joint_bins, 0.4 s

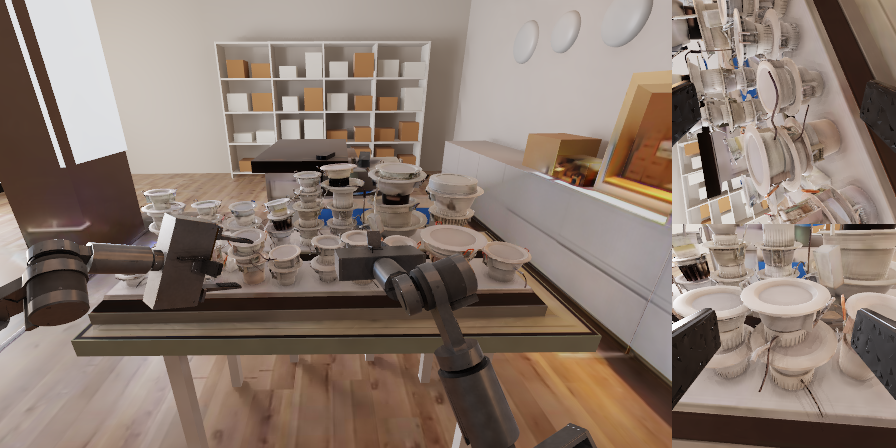R joints 153 -106 -108 -81 -14 72 18, 731 -66 145, 96 10 -24, 10 -99 0, 76. L joints -145 -55 148 -117 -34 54 55, 662 215 144, 70 -58 -43, -33 27 -91, 94. Torso joints 57. Base. Camera 47 3 487, 93 0 -38, 0 -100 -1

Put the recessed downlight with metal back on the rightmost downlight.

111 167 121 138 202 56 99 199 128 128 128 128 128 128 128 255 128 128 128 128
